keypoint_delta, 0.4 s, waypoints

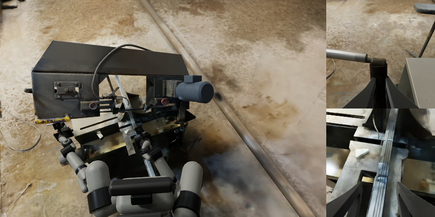R -135 1079 499, -43 58 69, 85 -1 53, 44. L -649 1140 593, -35 33 87, 93 -1 38, 12. Camera 1725, 1 84 55, 100 -1 0

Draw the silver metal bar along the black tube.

R500500500496500498504500502 L499504482481495496504495504
